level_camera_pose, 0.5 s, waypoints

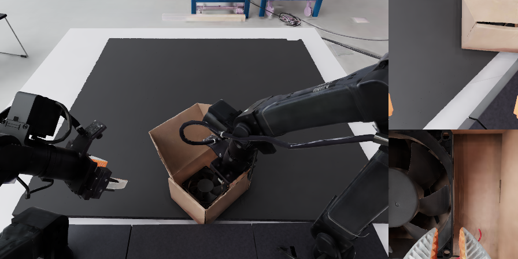R 75 573 414, -16 97 18, 74 0 67, 15. L -179 454 341, 57 73 37, 68 -17 -71, 82. Camera 624, -1 69 72, 100 1 0
R519643353484597518574500567015 L455614335557573537568483429082

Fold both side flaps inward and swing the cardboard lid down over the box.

R520619354481596521574500567015 L455614335557573537568483429081
